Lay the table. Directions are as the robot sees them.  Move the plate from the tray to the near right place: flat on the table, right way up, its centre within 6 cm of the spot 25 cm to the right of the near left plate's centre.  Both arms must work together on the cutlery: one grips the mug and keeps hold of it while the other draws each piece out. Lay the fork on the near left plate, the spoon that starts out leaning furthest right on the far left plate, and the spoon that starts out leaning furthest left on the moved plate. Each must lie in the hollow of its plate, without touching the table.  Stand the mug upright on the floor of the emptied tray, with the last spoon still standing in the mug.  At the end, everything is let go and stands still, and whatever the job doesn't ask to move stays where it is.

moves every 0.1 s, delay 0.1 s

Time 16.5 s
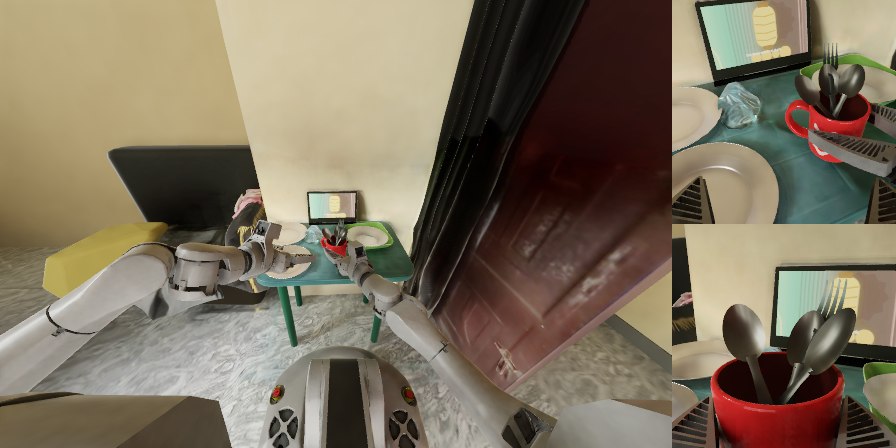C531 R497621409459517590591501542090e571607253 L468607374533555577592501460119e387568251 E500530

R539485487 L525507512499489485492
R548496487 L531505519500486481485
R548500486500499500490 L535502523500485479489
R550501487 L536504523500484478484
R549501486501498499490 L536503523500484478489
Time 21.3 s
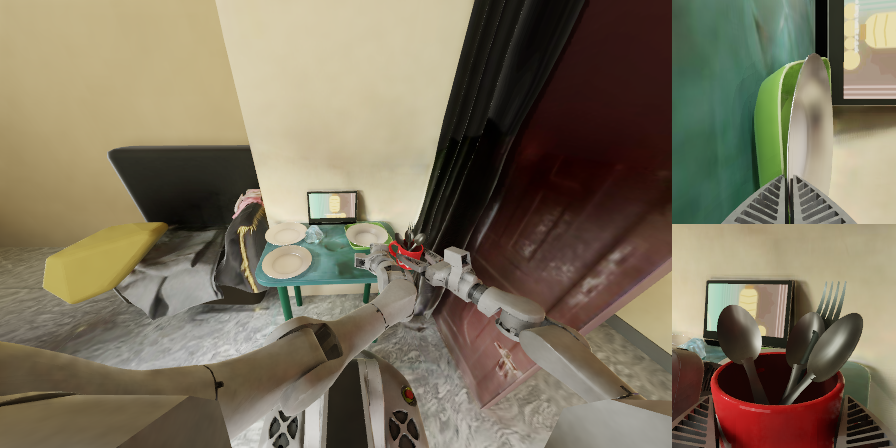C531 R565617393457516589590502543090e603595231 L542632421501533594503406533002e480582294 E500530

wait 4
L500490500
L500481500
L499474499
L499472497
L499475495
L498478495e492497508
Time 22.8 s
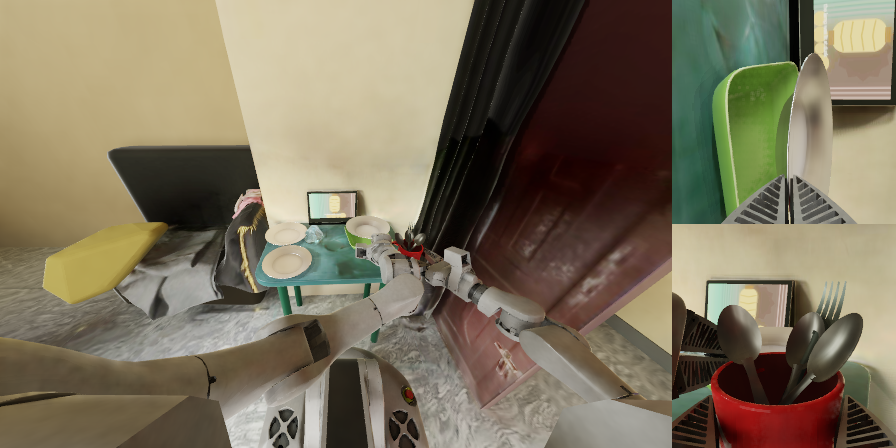C531 R565617393457516589590502543090e603595231 L541619418501533594503406533002e472584296 E500530

hold
L495499496500502500498
L489500491500504500498
L475503480500509501498
L465505471500513501498
L455507467501514502498
L454508464500515503498
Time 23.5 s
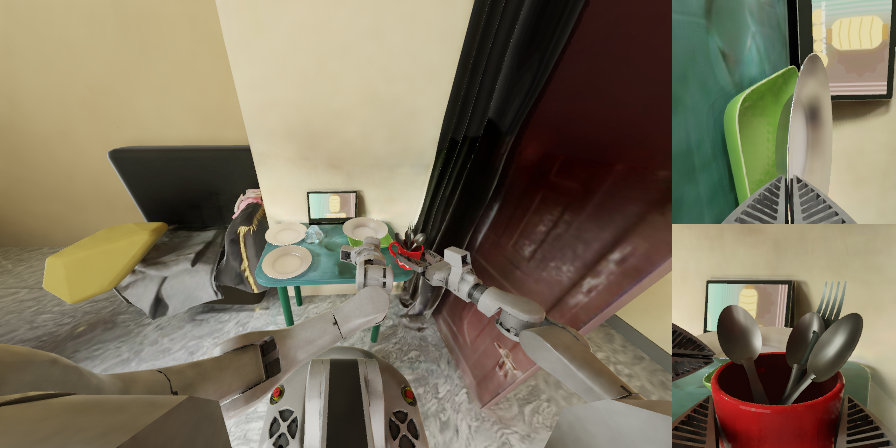C531 R565617393457516589590502543090e603595231 L530617407517532593508405531002e447590290 E500530

L454509463500515502498
L454508463500515502498e415491456
L455509462500515503498e420479454
L459511459500516503498
L461516461499515503498
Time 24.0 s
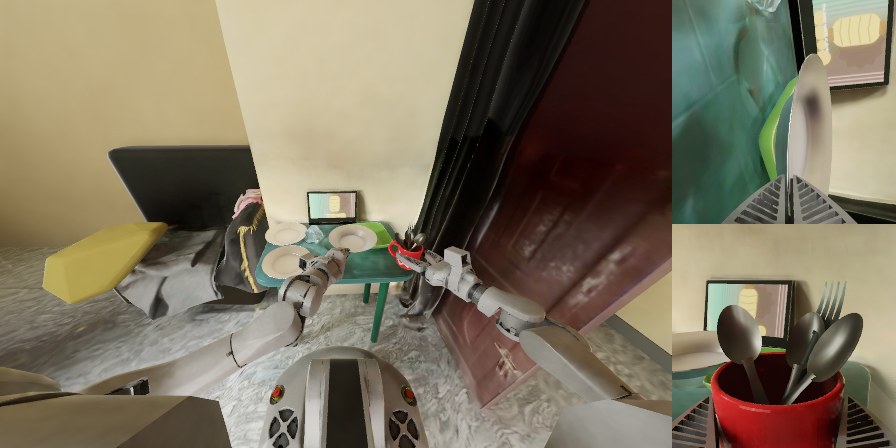C531 R565617393457516589590502543090e603595231 L509619390541531585517405527002e408586273 E500530

L462519464500513504498
L470528471500508503498
L477536476499503502498
L484533484
L489526489
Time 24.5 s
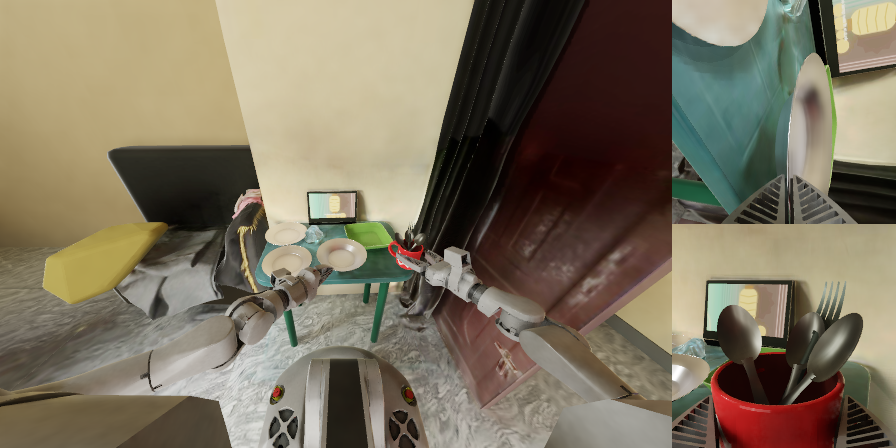C531 R565617393457516589590502543090e603595231 L495630378550532580522406524002e390572262 E500530

L495519494
L499516496
L501508498500500500518
L502502499500500500518
L501501499500500500514
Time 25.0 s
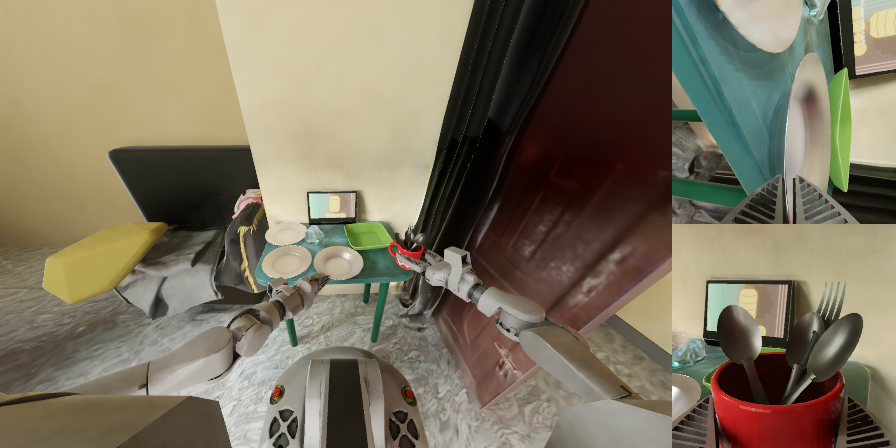C531 R565617393457516589590502543090e603595231 L493636376550533580522406525011e390572261 E500530

hold
hold
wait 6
L494495491
L489490482
L500482481503502504500
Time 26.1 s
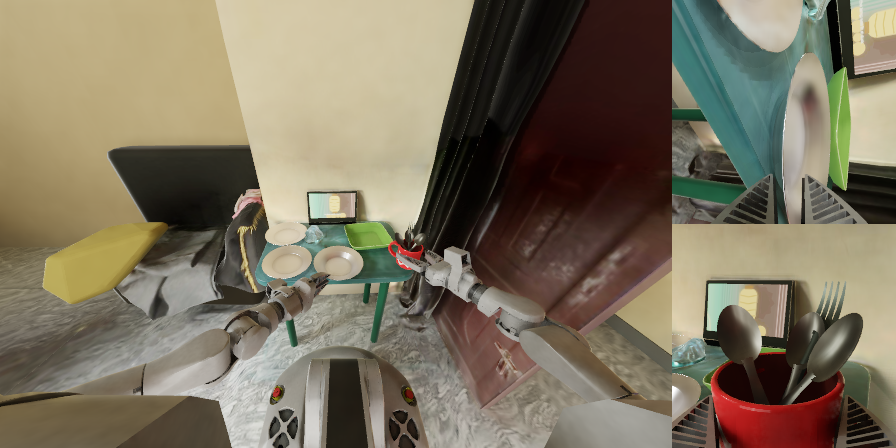C531 R565617393457516589590502543090e603595231 L492634373550532581522405524019e390572260 E500530

L513479484507503507500
L533473495513505510506
L548471504516506512506
L555464512518506511508
L554464514518506512506
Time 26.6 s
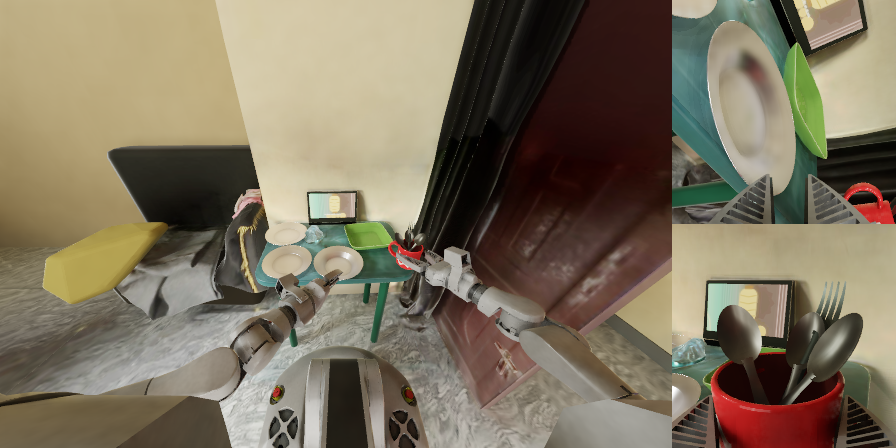C531 R565617393457516589590502543090e603595231 L509622370551524582542409499026e395578262 E500530

L555466513518506512507
L556466512518506512505e535527519
L556467511518507513507e535522520
L558469509518507513505
L554472512516506512506
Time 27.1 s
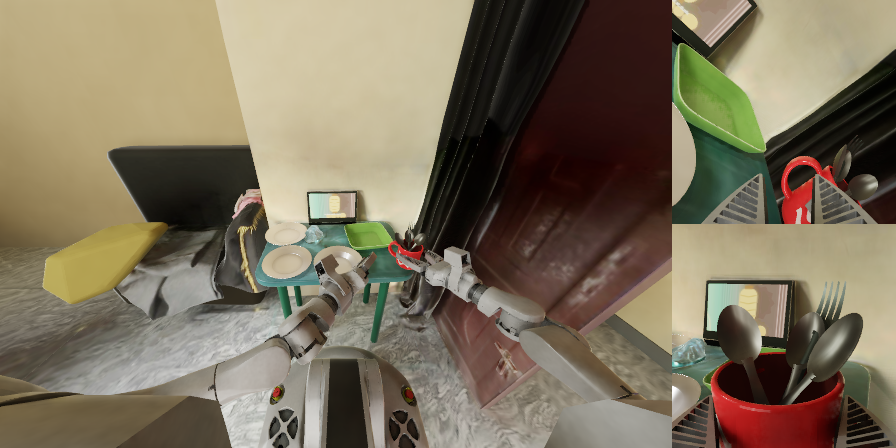C531 R565617393457516589590502543090e603595231 L533609374556511582559426469035e409590271 E500530

L549475515515505511500
L534487518509503506500
L521499520502501502500
L511501512
L505499503
